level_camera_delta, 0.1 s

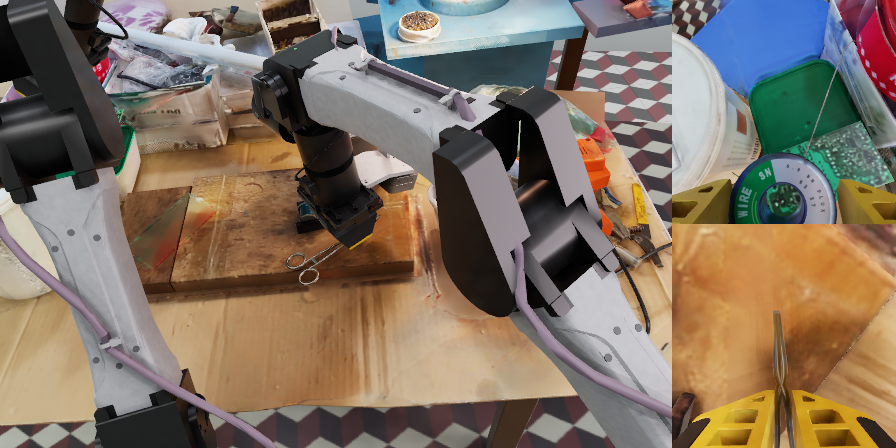R -45 514 418, 8 100 0, 54 -4 -84, 7. L -425 358 587, -65 76 10, 29 12 95, 52. Camera 573, -9 76 64, 99 12 0

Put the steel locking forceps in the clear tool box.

R496481506504500503493 L484516504499492506487
